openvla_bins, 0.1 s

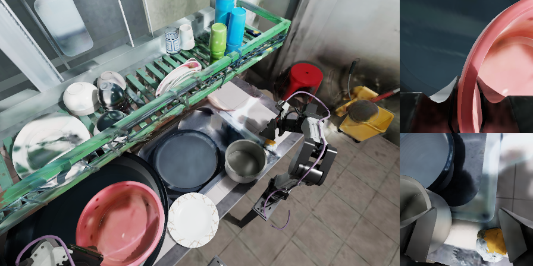R 319 -21 983, -76 -16 64, 62 -48 62, 86. L -321 347 587, -48 -13 87, 59 -78 21, 19. Camera 966, 0 -54 -84

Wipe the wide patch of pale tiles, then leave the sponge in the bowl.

134 137 131 133 131 132 255 128 128 128 128 128 128 0
